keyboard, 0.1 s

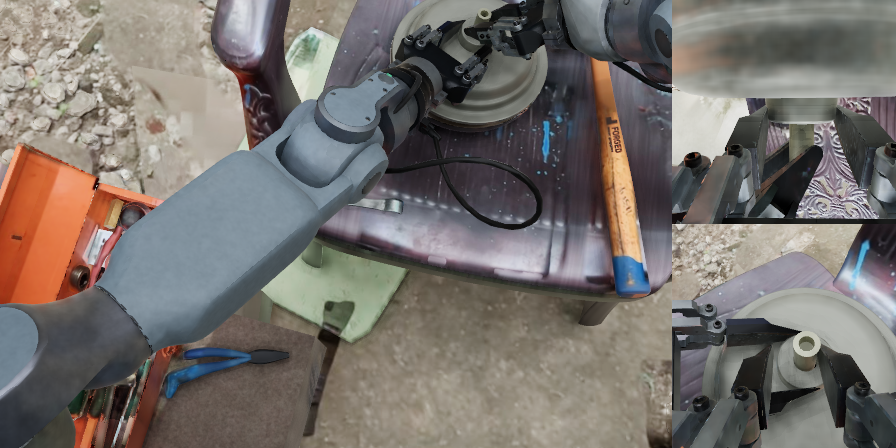R 118 785 427, -55 74 40, 74 20 64, 30. L 115 808 426, 55 51 66, -78 2 63, 40. Camera 859, -6 97 24, 100 6 0

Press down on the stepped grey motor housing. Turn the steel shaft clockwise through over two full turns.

R> a1 r1 w1 i1 q2 L> x20
